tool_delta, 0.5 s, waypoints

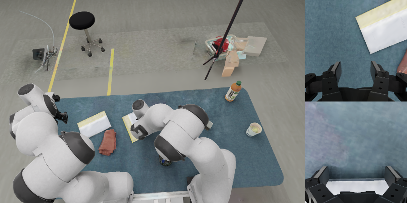R -49 1179 521, 14 99 7, 41 0 -91, 84. L -555 958 451, 1 100 0, 99 0 10, 45. Camera 1192, -2 85 52, 100 2 0

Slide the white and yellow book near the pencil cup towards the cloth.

R494503498498502507501 L500500500500500500501
